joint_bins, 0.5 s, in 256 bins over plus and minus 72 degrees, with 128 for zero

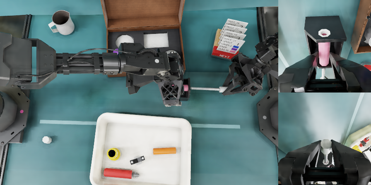R joints -61 -6 63 52 54 90, 86 -268 49, -41 51 -76, -87 5 50, 17. L joints 9 39 -22 1 55 -171, 89 -110 59, 6 -30 -95, 100 0 6, 18. Camera -159 -11 792, 30 3 -95, 2 -100 -2

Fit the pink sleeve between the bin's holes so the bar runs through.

132 130 126 131 126 130 0 128 128 128 128 128 128 0
